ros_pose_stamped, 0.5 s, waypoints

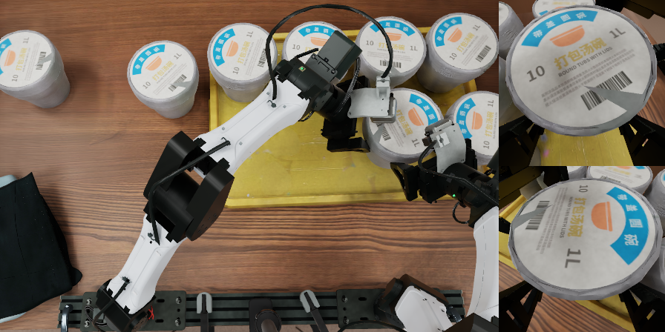R 272 -294 138, 64 33 -70, 43 -90 -3, 93. L 339 -207 130, -13 -71 -69, -98 19 -2, 94. Camera 19 16 897, 30 1 -95, -1 -100 -1
right_pose: {position: {x: 0.2724, y: -0.2940, z: 0.1375}, orientation: {x: -0.900, y: -0.196, z: -0.375, w: 0.101}}
right_gripper: {position: 0.0931}
left_pose: {position: {x: 0.3393, y: -0.2074, z: 0.1303}, orientation: {x: 0.583, y: -0.710, z: 0.256, w: 0.299}}
left_gripper: {position: 0.0936}

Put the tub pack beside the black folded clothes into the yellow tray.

right_pose: {position: {x: 0.2723, y: -0.2836, z: 0.1344}, orientation: {x: -0.888, y: -0.211, z: -0.385, w: 0.138}}
right_gripper: {position: 0.0934}
left_pose: {position: {x: 0.3190, y: -0.2307, z: 0.1390}, orientation: {x: 0.546, y: -0.723, z: 0.261, w: 0.333}}
left_gripper: {position: 0.0933}
